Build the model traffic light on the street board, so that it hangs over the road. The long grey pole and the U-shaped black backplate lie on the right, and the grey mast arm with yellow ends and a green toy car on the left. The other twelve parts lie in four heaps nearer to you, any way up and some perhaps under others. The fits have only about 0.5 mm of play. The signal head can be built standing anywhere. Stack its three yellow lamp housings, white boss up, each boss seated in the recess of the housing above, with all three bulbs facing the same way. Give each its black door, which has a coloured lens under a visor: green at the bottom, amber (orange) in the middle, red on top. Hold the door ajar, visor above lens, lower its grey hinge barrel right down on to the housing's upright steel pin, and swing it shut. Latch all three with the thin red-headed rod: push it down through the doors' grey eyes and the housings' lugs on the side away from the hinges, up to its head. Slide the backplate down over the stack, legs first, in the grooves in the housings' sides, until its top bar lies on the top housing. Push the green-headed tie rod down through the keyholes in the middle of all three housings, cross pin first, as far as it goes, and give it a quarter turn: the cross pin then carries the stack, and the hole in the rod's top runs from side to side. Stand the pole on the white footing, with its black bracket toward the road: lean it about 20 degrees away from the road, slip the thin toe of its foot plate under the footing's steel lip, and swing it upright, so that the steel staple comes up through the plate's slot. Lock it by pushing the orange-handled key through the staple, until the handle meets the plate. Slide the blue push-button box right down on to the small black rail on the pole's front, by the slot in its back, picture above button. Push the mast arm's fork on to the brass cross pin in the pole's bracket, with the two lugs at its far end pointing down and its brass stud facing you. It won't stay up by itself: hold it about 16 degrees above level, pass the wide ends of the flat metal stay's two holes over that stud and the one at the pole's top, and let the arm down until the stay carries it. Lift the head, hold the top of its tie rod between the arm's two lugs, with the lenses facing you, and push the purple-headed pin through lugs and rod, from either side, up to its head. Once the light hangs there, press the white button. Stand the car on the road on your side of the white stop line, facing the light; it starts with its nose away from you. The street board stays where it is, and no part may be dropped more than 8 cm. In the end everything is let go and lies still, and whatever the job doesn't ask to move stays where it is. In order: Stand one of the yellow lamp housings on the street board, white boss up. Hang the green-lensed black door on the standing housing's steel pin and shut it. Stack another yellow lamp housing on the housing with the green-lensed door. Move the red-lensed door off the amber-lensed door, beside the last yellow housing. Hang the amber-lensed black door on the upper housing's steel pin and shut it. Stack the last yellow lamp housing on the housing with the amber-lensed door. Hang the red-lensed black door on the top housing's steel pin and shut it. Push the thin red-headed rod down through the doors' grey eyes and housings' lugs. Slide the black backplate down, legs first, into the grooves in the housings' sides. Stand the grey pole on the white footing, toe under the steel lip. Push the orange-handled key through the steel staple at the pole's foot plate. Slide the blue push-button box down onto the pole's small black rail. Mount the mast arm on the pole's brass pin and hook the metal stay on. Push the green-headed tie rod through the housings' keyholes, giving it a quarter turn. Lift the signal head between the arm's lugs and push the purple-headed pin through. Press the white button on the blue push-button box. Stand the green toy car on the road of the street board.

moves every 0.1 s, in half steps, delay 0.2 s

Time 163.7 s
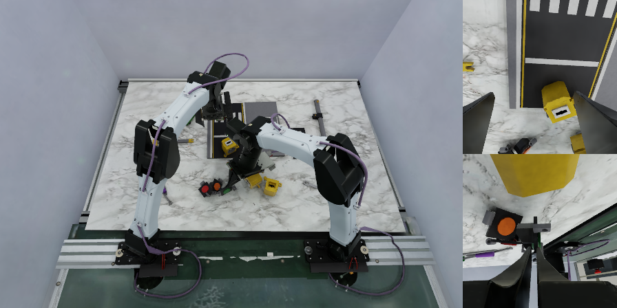C560 R501693330478594473549486414003 L487687392500594535599494516085

R496486502
hold
R499506498
R499506498
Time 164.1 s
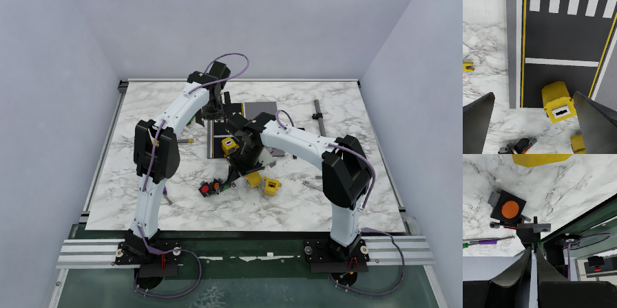C560 R501688331475594475549490413003 L487687392500594535599494516085

R497506499
R497506499
R497506499
R500506500
R500506500
R500506500
R501506502
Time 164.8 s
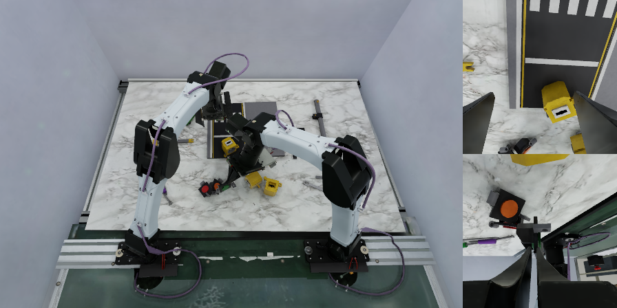C560 R500688331475593475549490413003 L487687392500594535599494516085

R501506502
R501506502
R501506502
R501506502
R501504502
hold
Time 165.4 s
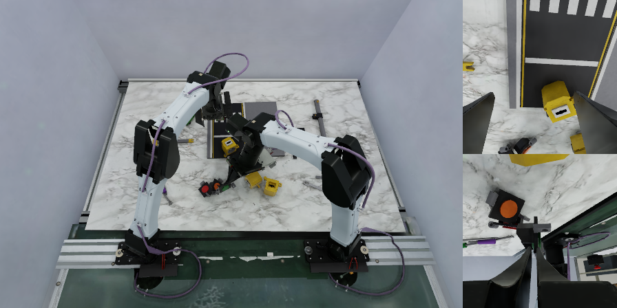C560 R500689331475593474549489414003 L487687392500594535599494516085

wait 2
R486488516517482525497
R473474531533466550497
R479468539551450569497 L507476474490494489485
R493458541563442579497 L513452449481488478485
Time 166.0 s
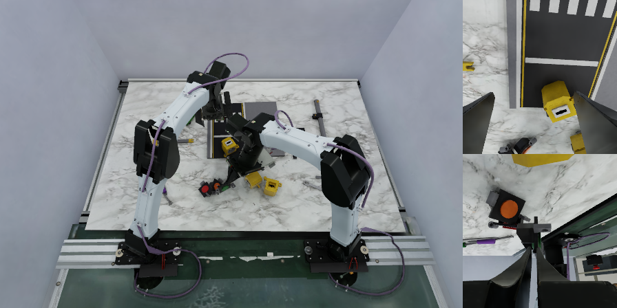C560 R498689332470592476554495416003 L487687392500594535599494516085

R505444542572442579497 L526404430475478457488
R507436541579442580497 L536366423476470441500
R505440538584444572497 L538342424475462425500
R508446534587446569497 L539336425475460417500
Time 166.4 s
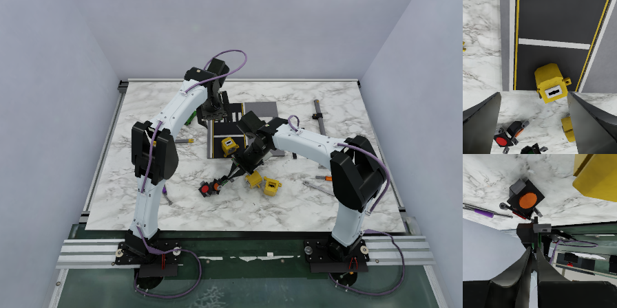C560 R501687336447584486567532433003 L491677385511595528596482523070

R509448533592448562497 L537358426471462412500
R509448533596450560497 L537384426470466410500
R509444533601452557497 L534438428466474421500
R509442533604454554497 L532470442469478428500
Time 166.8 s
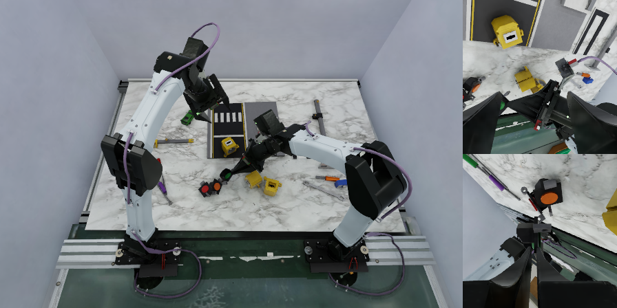C560 R505684340428569498565567465003 L493651373542587527576450543070

R511444532607458550497 L531498458473484435500
R513444531609462545497 L528516466475486439500
R515448526601468538497 L525530470476490442500
R515452522592472533497 L525536470479492443500
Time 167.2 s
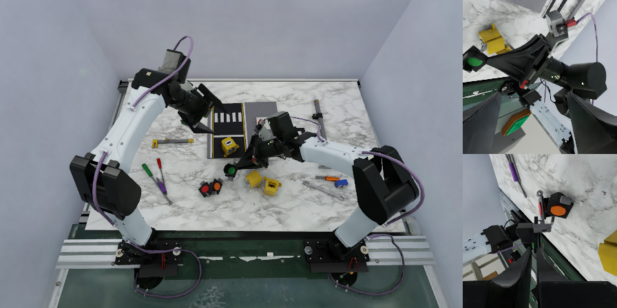C560 R508682343415552508552585506003 L495650361562575521554440559070

R513462514568480525497 L523548469480494445500
R516474506546488518497 L520558468481496447500
R512478501532494511497 L516568468479498452500
R506476499525496510497 L512574470480498459500
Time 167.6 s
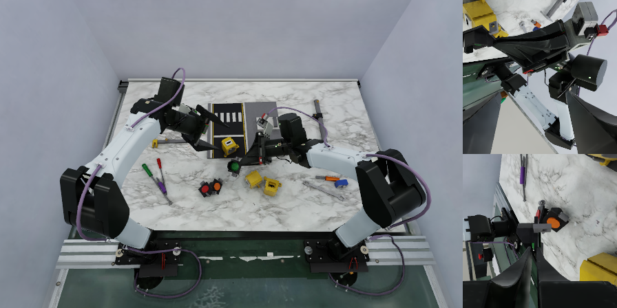C560 R510681345409541512542584534003 L496659352576563516537439570070

R502472499522496509497 L505576469480500472500
R502470499520496508497 L499578465478500482500
R502472499518496509497 L498548479485502487500
R502472499517498507497 L500528491492502488500
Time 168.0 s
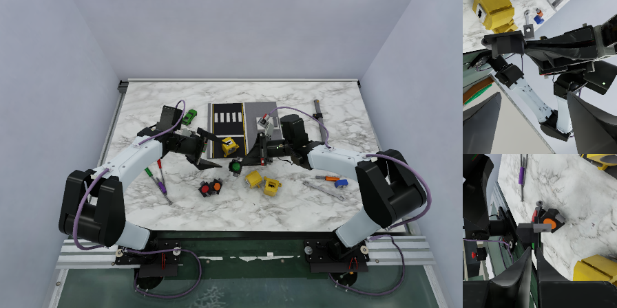C560 R511682345409540513541583537003 L496673345582556510528445578070

R502474499515498508497 L500510500496502491500
R501484502511498504497 L500510500496502491500
R501494502 L499512498494502492500
R501504502 L498512496494502492500
